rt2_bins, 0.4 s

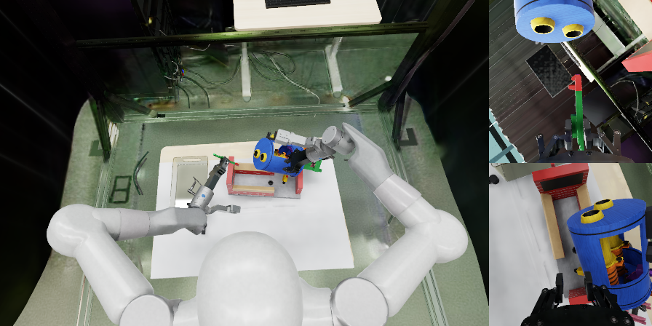R 485 -161 250, 14 49 -86, 96 -29 -1, 27. L 516 75 248, 89 -44 -14, 14 55 -82, 14. Camera 30 4 1229, 43 -1 -90, -6 -100 -2

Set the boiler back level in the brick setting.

0 148 122 126 143 148 78 108 105 177 127 128 128 129 255
